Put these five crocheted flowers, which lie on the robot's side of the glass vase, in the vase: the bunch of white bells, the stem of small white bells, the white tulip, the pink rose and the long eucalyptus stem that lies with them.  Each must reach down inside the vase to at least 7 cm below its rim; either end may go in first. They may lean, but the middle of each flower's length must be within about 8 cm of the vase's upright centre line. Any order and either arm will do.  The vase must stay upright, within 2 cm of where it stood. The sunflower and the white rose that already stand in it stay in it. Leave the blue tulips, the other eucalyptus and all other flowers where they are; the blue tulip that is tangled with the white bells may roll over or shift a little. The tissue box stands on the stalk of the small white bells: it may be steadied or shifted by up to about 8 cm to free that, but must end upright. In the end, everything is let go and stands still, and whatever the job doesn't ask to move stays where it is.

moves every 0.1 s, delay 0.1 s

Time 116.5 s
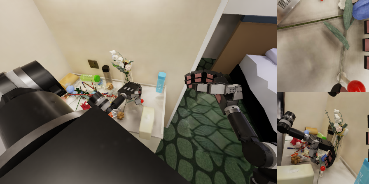C548 R564594343441446560502573568083e597641215 L499682385590543503527449418073e398655299 E539549

L500512499
L500511499
L498507497
L497503494
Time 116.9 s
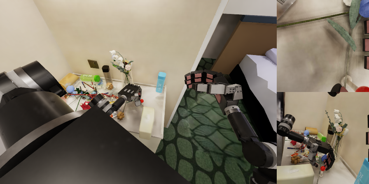C548 R564594343441446560502573568083e597641215 L499686385590543503527449418073e398654297 E539549

L497501492
L496501491
L495501490
L495501490
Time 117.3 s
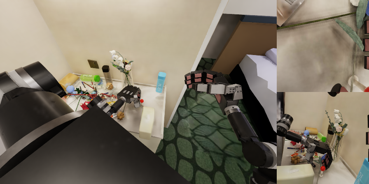C548 R564594343441446560502573568083e597641215 L497686381590543503527449418073e396654293 E539549

L496501490
L496500491
L497500494
L498501496
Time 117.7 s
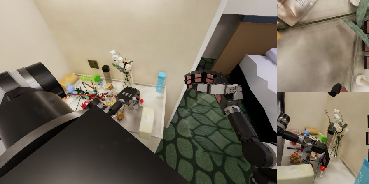C548 R564594343441446560502573568083e597641215 L495686377590543503527449418073e394653290 E539549

L499501498
hold
hold
hold
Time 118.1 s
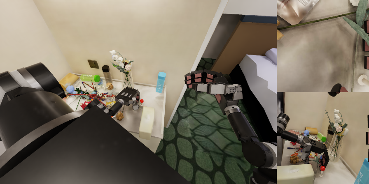C548 R564594343441446560502573568083e597641215 L495686377590543503527449419073e394653290 E539549

L501499501
L501499503
L502494505
L503490507
L502481508
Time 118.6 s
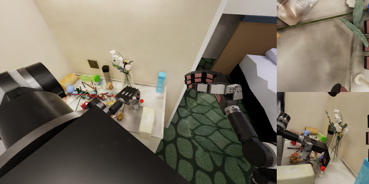C548 R564594343441446560502573568083e597641215 L496684379590543502527448419073e395653292 E539549

L500474507
L496473507500496502500
L492474508499492504500
L490482508498487506493
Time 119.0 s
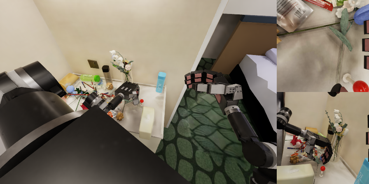C548 R564594343441446560502573568083e597641215 L493673382588547508534449421073e402655296 E539549

L487490509498483509493e546504497
L486495508498480510500e550501499
L485497509498479510500
L486499508497479510500
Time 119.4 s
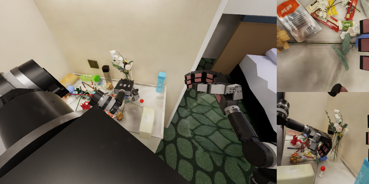C548 R564594343441446560502573568083e597641215 L485670386573560531564454438065e422655295 E539549

L486500509498478511500
L486501510498477510494e544492517
L486502511498478508494e536492526
L486502514499478505500
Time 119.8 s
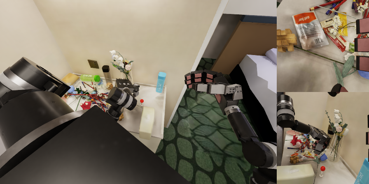C548 R564594343441446560502573568083e597641215 L478672390549572550587464467059e442651299 E539549

L486505513500476503500
L485507513501476502500
L486507514501476501500e520489536
L487507513500478501500e516489538
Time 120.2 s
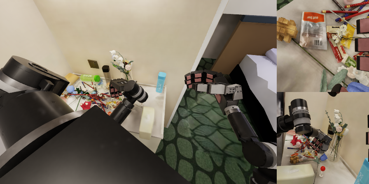C548 R564594343441446560502573568083e597641215 L471675395524572564594467502059e454646310 E539549

L488504513501482501500
L491504509500487500500
L495503506500492500500
L498501503500496500500
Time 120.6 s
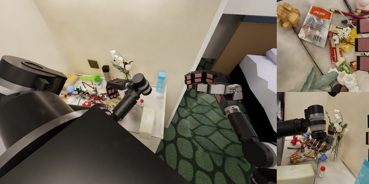C548 R564594343441446560502573568083e597641215 L467677399510572569592467521059e458643320 E539549

hold
hold
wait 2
L500503499497500501496
L500506498493501502500
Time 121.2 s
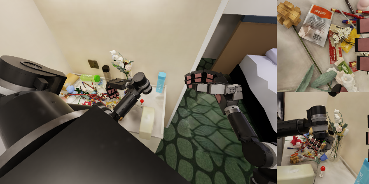C548 R564594343441446560502573568083e597641215 L467677399509574567592468522054e460642322 E539549

L500511497489501503487
L500515496486501503486
L500515498489501502500
L501515499493500501500
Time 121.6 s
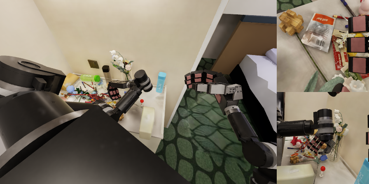C548 R564594343441446560502573568083e597641215 L467683398507585553594476526040e461639326 E539549

L500514499497500501500
L500512500e495502505
L500510500e495502505
L499507501
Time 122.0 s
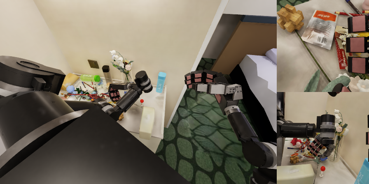C548 R564594343441446560502573568083e597641215 L467688397506586551594477526040e461639328 E539549

L499505500
L498504499
L496505498500500500490
L495507498500500500490
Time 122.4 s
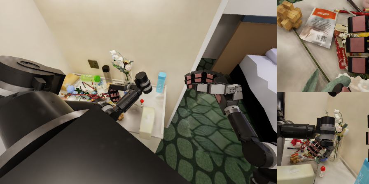C548 R564594343441446560502573568083e597641215 L466690397506586551594477526028e460640328 E539549

L495507498
L495506497
L497504498500500500493
L498503499500500500493
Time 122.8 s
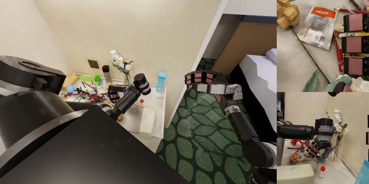C548 R564594343441446560502573568083e597641215 L465693396506586551594477526021e458641327 E539549

L499502499500500500494
L500501500499500500493
hold
hold
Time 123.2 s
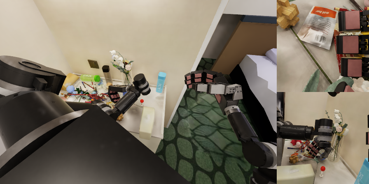C548 R564594343441446560502573568083e597641215 L464693396506586550594478526014e458641326 E539549

hold
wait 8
L500499500
L500497500
L500493499501500500512
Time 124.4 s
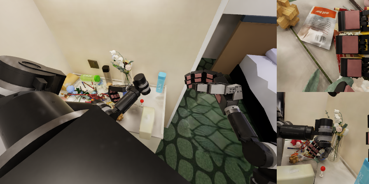C548 R564594343441446560502573568083e597641215 L464692396506586550594478526014e458641326 E539549

L500490499501500500512
L500487499500501500515
L501483499501502500513
L501483499504505501515
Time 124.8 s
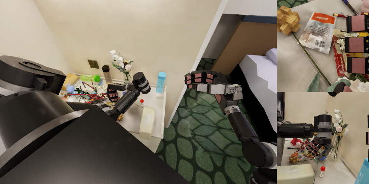C548 R564594343441446560502573568083e597641215 L464686396507586551594478525040e457642324 E539549

L500484499506509502511
L500489499508513502500
L500492499510516503500
L500495501511518504500
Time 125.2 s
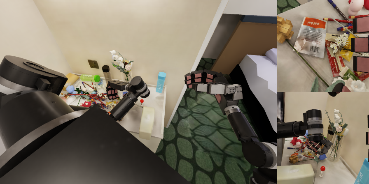C548 R564594343441446560502573568083e597641215 L465680396515579559598479504050e450647317 E539549

L500497503511519504500e461519480
L500499504512520504500e456517484
L501501507512519504500
L500502507510517504500
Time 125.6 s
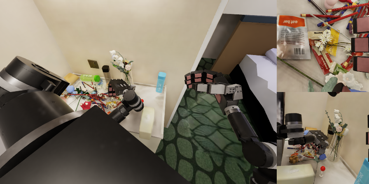C548 R564594343441446560502573568083e597641215 L465679399530569566595487471050e434654309 E539549

L500503506508514503500
L500502504506510502500
L500501503504506502500
L500501501502503501500
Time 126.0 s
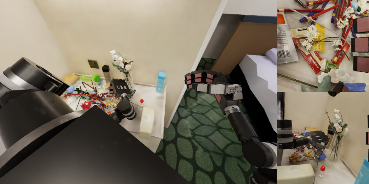C548 R564594343441446560502573568083e597641215 L466680401538563567589493456050e423656307 E539549

hold
hold
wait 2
L499503501499499501500
L499505501498499502500
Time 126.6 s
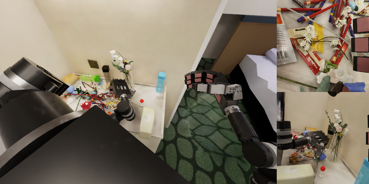C548 R564594343441446560502573568083e597641215 L465681401538564567589494455050e422656307 E539549

L498509502497499502500
L497514502496498503500
L498514502497499503500
L500513501
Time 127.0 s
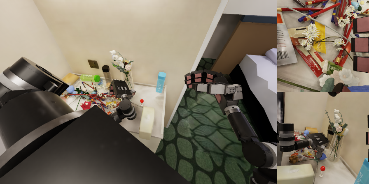C548 R564594343441446560502573568083e597641215 L465686402534568564590496457050e423656308 E539549

L500511500
L499510500
L499507501500499501493
L500505502500499501493
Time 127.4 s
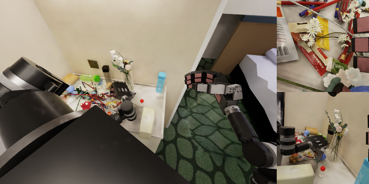C548 R564594343441446560502573568083e597641215 L464690402533569565590496457042e424656309 E539549

L501503501500500500493
L500502501500500500492
L500502501500500500495
L500501500500500500492
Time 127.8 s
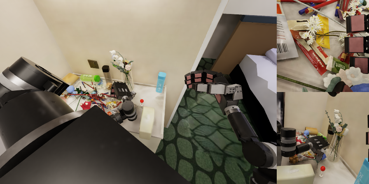C548 R564594343441446560502573568083e597641215 L464691403533569565590496458027e424656309 E539549

L500500500500500500494
L500500500500500500493
hold
hold
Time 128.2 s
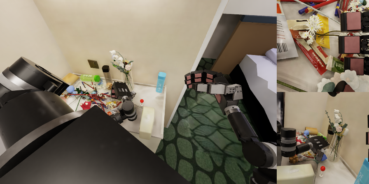C548 R564594343441446560502573568083e597641215 L465691403533569565590496458020e424656309 E539549

hold
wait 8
L500499500
L499498500
L499494501
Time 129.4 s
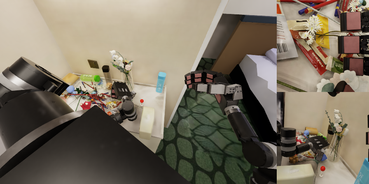C548 R564594343441446560502573568083e597641215 L464690403533569565590496457020e424656309 E539549

L499492501
L498489501
L498487502
L498487502
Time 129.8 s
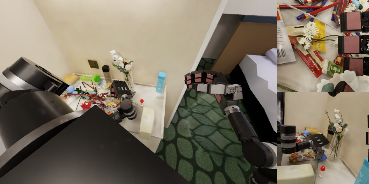C548 R564594343441446560502573568083e597641215 L464685403533569565590497458020e424656309 E539549

L498487501
L499491501
L499494501
L500497500
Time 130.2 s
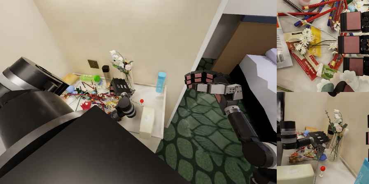C548 R564594343441446560502573568083e597641215 L463681403533569565590497458020e424656309 E539549

hold
hold
hold
L500498500499500499500
L500496500
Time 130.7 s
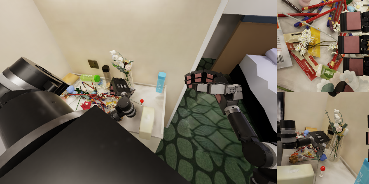C548 R564594343441446560502573568083e597641215 L463680403533569564590496458020e424656309 E539549

L502492497499498498500
L503489495499497497500
L507484490498497496500
L509480486497496495500
